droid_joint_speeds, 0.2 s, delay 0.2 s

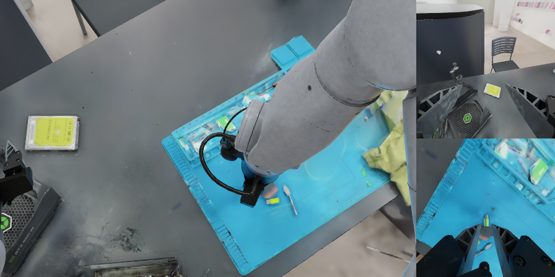R joints 30 -75 -79 -118 134 15 -9, 291 -174 26, 0 0 -100, 64 -77 0, 19. L joints 75 -35 -77 -134 -103 49 61, 458 193 274, 80 -13 -58, -15 -99 2, 83. Camera 137 16 958, 27 -15 -95, -49 -87 0

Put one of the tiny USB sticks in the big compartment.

[-0.05, 0.00, 0.00, 0.04, -0.01, -0.01, 0.00, 0.81, 0.00, 0.00, 0.00, 0.00, 0.00, 0.00, 0.00, 0.01]
